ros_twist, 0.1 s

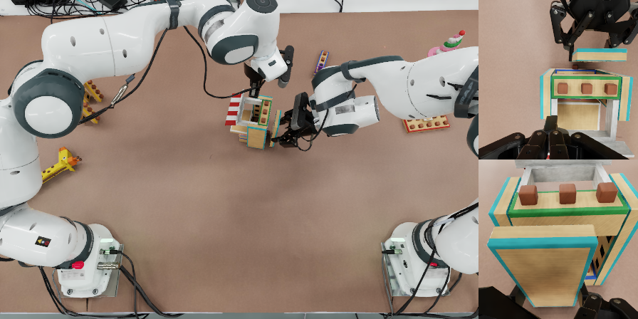R 379 -93 69, 14 71 -69, 98 -20 -1, 64. L 457 -19 196, -1 0 -100, -98 19 1, 1. Camera -89 23 1038, 35 1 -94, 0 -100 -1

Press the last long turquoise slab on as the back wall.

right_twist: {linear: {x: -0.003, y: 0.014, z: -0.010}, angular: {x: 0.08, y: 0.08, z: 0.00}}
right_gripper: {position: 0.023}
left_twist: {linear: {x: -0.004, y: 0.003, z: -0.001}, angular: {x: 0.00, y: 0.00, z: 0.00}}
left_gripper: {position: 0.000}
